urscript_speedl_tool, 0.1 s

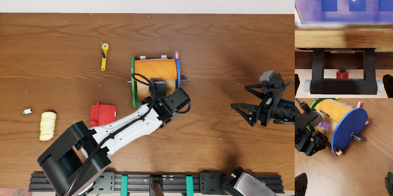R 280 554 189, -69 53 50, 67 21 71, 83. L 34 732 212, -2 91 41, 100 1 4, 91. Camera 786, 0 95 32, 100 0 0

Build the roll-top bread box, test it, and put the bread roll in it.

speedl(in_tool([0.000, 0.000, 0.000, 0.00, 0.00, 0.00]), a=5) # right
rq_move(22) # right
speedl(in_tool([-0.004, 0.005, -0.001, 0.00, 0.00, 0.00]), a=5) # left
rq_move(0) # left
